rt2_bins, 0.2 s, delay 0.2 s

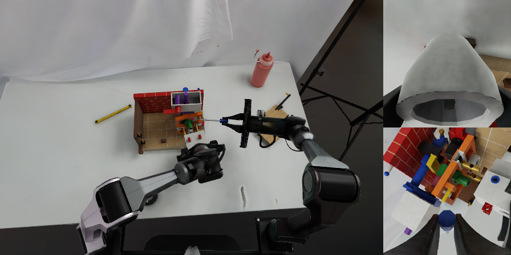R 361 -137 200, 32 87 -36, -86 10 -51, 14. L 281 -37 131, 48 9 -87, -23 97 -2, 77. Camera -7 -10 940, 42 0 -91, -3 -100 -1

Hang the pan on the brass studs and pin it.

0 128 128 128 128 128 128 255 129 128 128 128 129 128 161
